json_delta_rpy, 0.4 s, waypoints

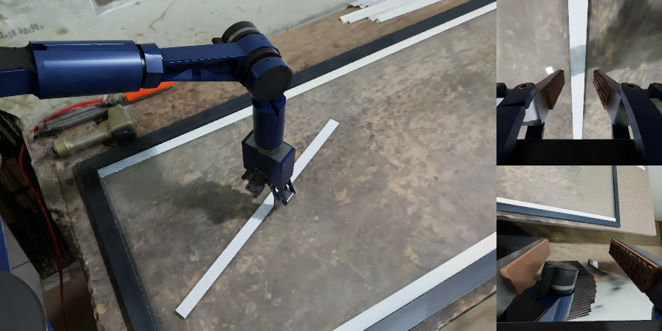R 237 -501 324, 55 7 -83, 51 -81 28, 75. L 394 253 39, 0 0 -100, 53 85 0, 41. Camera 9 241 754, 54 7 -84, 7 -100 -4

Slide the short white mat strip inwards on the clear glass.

{"right": {"position": {"x": 1.9, "y": -0.7, "z": 1.0}, "rotation": {"roll": 0.1, "pitch": 0.0, "yaw": 0.0}}, "left": {"position": {"x": -1.8, "y": -0.6, "z": -17.0}, "rotation": {"roll": 0.2, "pitch": -0.1, "yaw": -0.3}, "grip": 0.56}}
